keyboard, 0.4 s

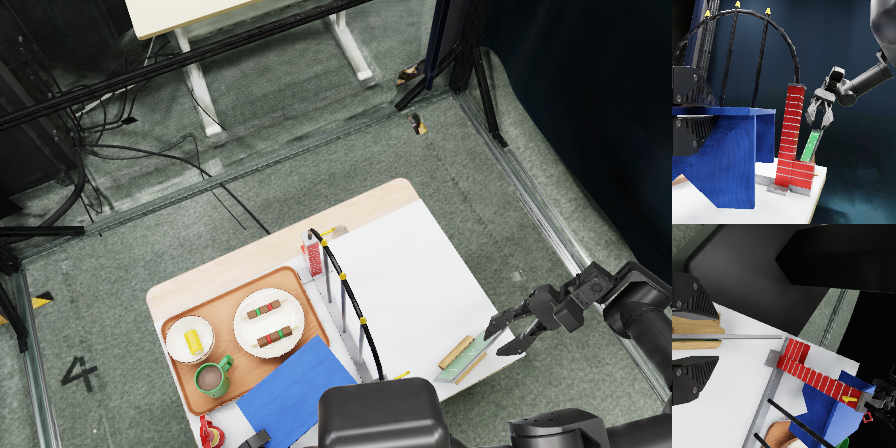R 326 1201 288, -64 68 -35, -65 -24 72, 36. L -179 1229 94, 77 -9 63, 15 99 -4, 7. Camera 1359, -2 90 44, 100 2 0

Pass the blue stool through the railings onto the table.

R> a28 r20 w29 k3 e4 j3 L> a23 r30 w28 k5 q8 l13 x7
